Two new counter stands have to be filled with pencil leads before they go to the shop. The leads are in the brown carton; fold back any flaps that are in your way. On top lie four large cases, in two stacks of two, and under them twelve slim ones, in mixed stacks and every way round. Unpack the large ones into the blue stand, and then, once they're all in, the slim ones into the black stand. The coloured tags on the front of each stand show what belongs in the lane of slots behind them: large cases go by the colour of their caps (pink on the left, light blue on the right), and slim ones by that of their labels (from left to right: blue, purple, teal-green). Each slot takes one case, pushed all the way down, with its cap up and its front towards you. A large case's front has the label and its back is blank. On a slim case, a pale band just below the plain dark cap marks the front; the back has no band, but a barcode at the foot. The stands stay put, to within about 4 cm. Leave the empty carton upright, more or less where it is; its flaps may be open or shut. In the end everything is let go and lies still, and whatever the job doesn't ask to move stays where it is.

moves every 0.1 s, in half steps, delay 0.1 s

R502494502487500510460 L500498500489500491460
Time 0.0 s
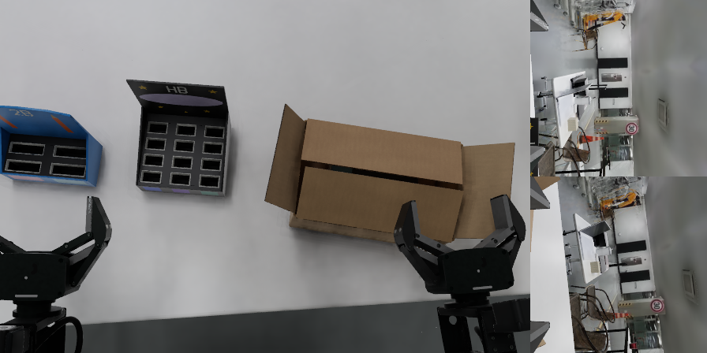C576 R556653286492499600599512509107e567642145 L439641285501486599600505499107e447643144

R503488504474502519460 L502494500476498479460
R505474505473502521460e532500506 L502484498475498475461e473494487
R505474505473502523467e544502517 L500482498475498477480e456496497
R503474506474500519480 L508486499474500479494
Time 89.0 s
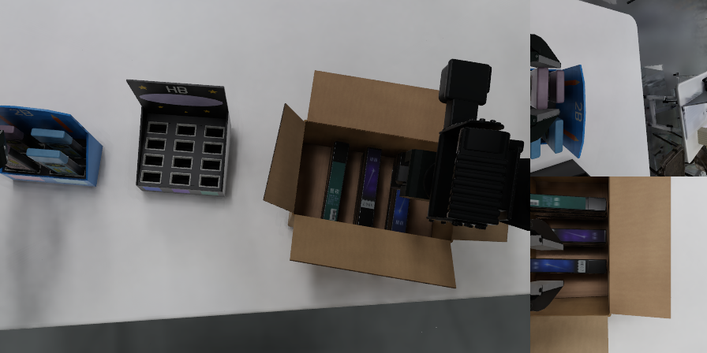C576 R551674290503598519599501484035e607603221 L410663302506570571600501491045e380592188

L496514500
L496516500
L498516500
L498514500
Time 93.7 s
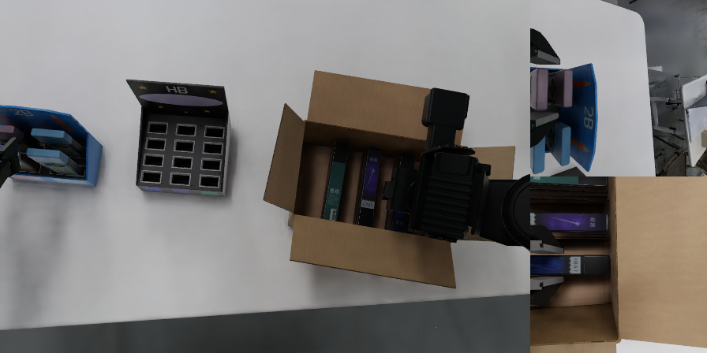C576 R551691289503598519598500481022e603607221 L409671302505570572600501492053e382596188

R498502498498500500488
R498502498500500500488
R498502498500498500488
hold
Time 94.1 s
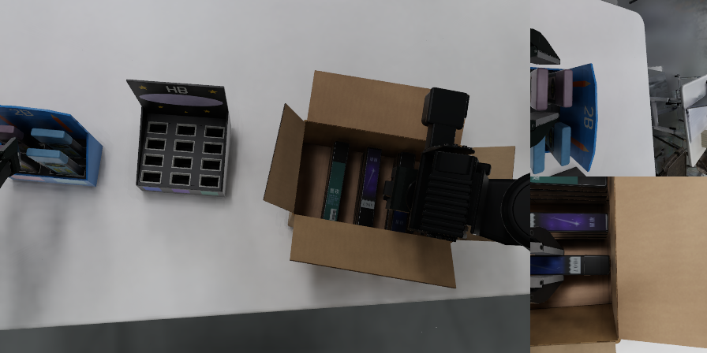C576 R551691289504598519598500481022e603607221 L409671302505570572600501492053e382596188

R500500500
hold
hold
hold
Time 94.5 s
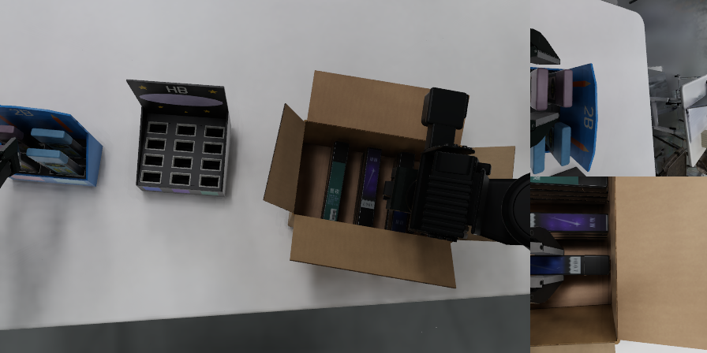C576 R551691289503598519598500482023e604606221 L409671302505570572600501492053e381595188

R500470500 L499472490
R500440500 L498444480
R497404508 L498422480
R497390508 L503422476
R493392511506498501490 L518428486497500496500
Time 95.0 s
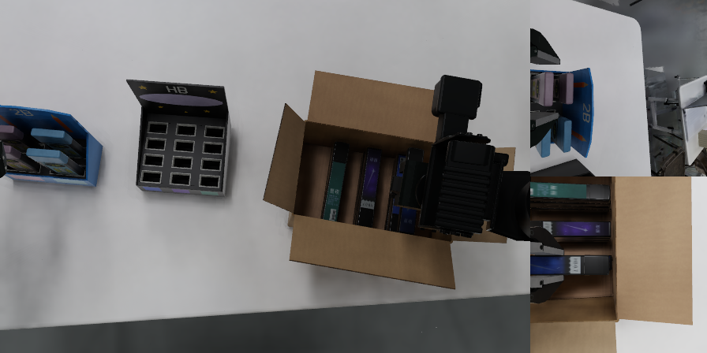C576 R552676288504598517598499481023e607602222 L409659297505570571600500493053e378589185

R488400513508496497490 L533436496493500493500
R474428517515488494490 L551448512491498489489
R463452526521484492490 L564462524490496485489
R468474516515486494490 L552474522493498487493
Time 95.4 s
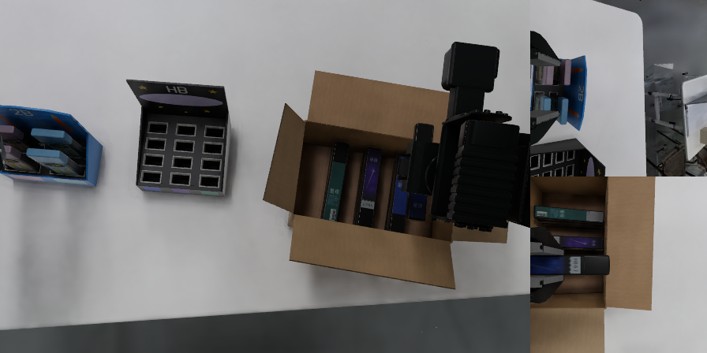C576 R548661292507596527599496488022e608598223 L419650297510576565599491495044e379587188

R466480514515484492490e488480519 L546474524493498489500
R461482522520482488490e483478524 L555476525488496486500
R461480520517484490490 L551476524491496487500
R462482518515484492490 L549474526491496487500
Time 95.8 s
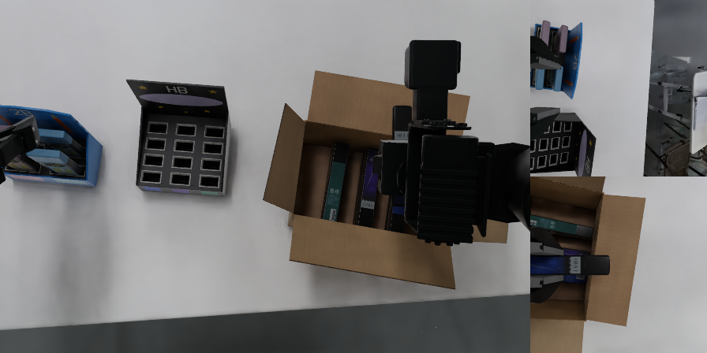C576 R541658295510592538599490498022e604595227 L430646301515579559598482498042e383593197

R459480521519482490490 L557476525488494484500
R462484516517484492490 L552478522491496487500
R462484514515482492490 L550482520489498489500
R459482519520480488490e478482519 L558480523486496486500
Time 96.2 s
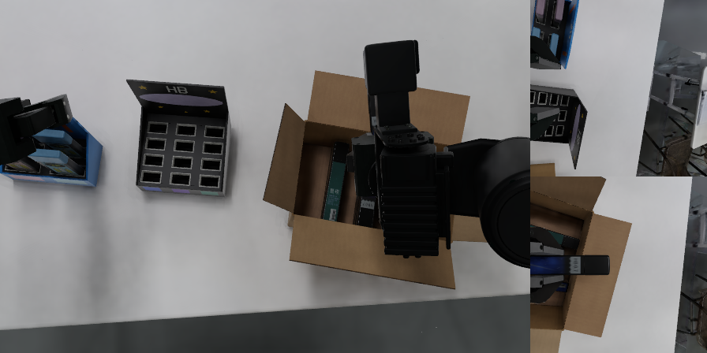C576 R535655299511586550598483507022e600594230 L441643305522583552596472504042e389596206

R462482518517484490490e480480520 L550482522490496487500
R464482516517484490490 L548482520491496487500
R459480521519482490490 L558482521488496486500
R462484516515484492490 L552482520489496489500
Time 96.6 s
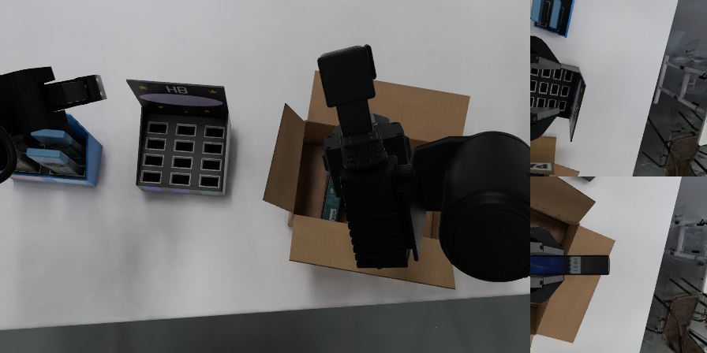C576 R527652303511577563595473516022e596592233 L453639309529584545592463510042e396598214

R464484516515484490490 L550482522489496489500
R461482522520482488490 L558480523488494486500
R464484516515484492490 L552482520490496487500
R466484516515484492490 L550484520490496487500
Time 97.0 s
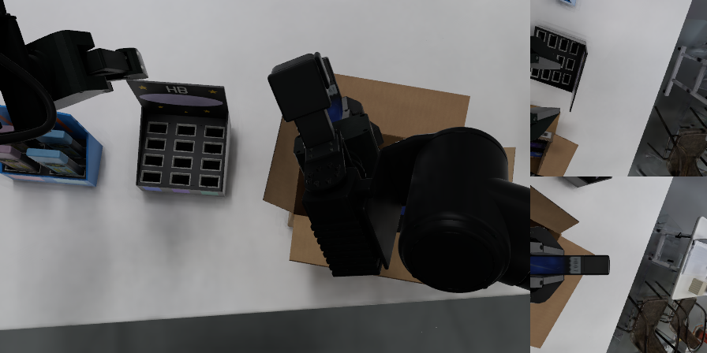C576 R520649307508569572591465524022e591591236 L464635313536585539588455516042e404598222

R461482522520482488490 L556482523486494486500
R464484516515484490490 L550482518489496489500
R466484516515484490490 L548482520489496489500
R465482520519484490490 L552484520488496486500
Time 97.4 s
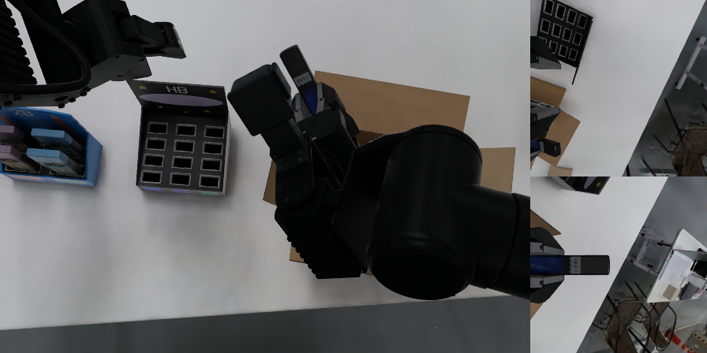C576 R513646311504559581584455529022e587590238 L475632317543584532583449523042e412597229

R466486516515486492490 L550484518489496489500
R481492508509492495490 L523490513495496495500
R485490508509494495490 L521492511497498496500
R483492508509492495490 L523492511495498493500
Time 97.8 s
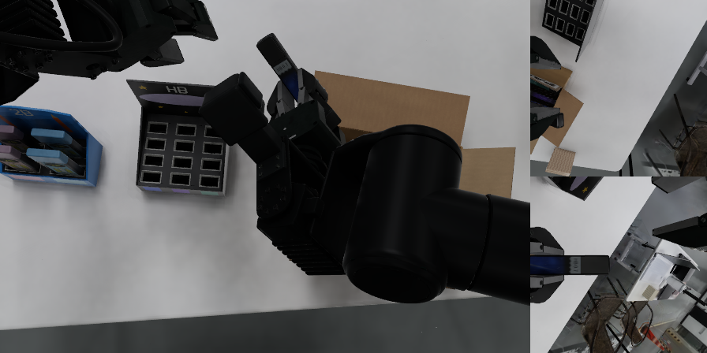C576 R509644313501551586580448531023e584589239 L482629320548583529579445528042e419596233

R481492508506492497490 L525492509495498493500
R485492506506494497490 L517494508495498495500
R487492507506494497490 L515494506
R489494505504494497490 L513494506498500498500
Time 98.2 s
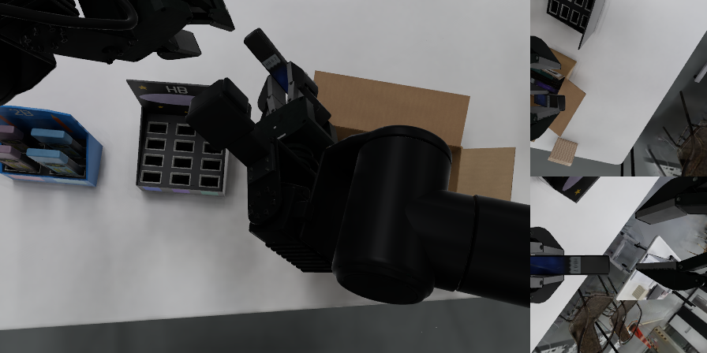C576 R506643315497548588577445532023e582589240 L487628321551582526577443530042e423595235

R491492505504496497490 L513496506496498498500
R489492505504496498490 L511496505496498498500
R489494505504496498490 L513494506496500498500e505486507
R494496503 L508496503e500486504
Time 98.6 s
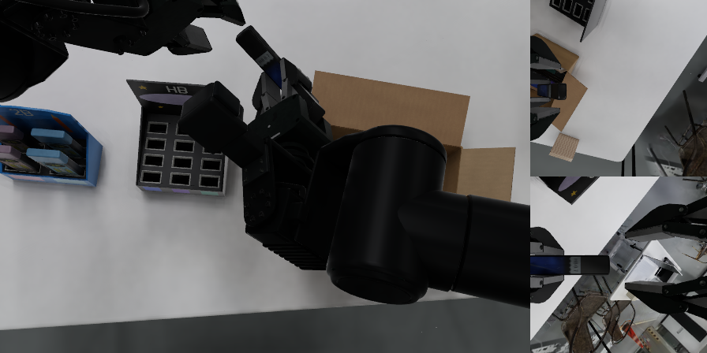C576 R504643316496545589575442533023e581588240 L489627322553582524575442532042e425594236

R496496502
R496496502
R496496502
hold
